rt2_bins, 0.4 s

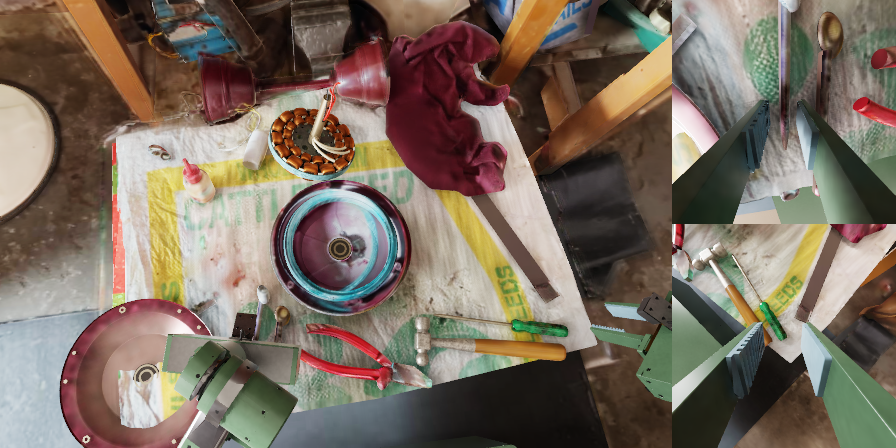R 337 -323 129, 30 31 -90, 71 -70 0, 33. L 357 161 22, 13 -3 -99, -20 -98 1, 25. Camera 287 72 743, 34 -7 -94, -11 -99 4

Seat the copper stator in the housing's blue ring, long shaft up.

0 128 128 128 128 128 128 155 127 128 140 128 128 128 173
